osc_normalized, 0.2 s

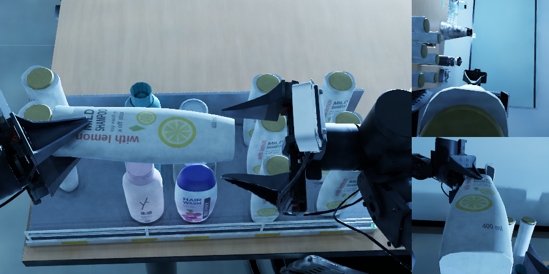R 326 -58 333, 4 100 0, 100 -4 8, 84. L 332 124 341, 53 -85 -1, 1 0 100, 39. Camera 5 1 872, 52 -4 -85, -1 -100 4

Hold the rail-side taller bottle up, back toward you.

[0.017, 0.149, 0.000, 0.003, 0.008, 0.014, -1.00, 0.000, 0.000, 0.000, 0.000, 0.000, 0.000, 1.00]
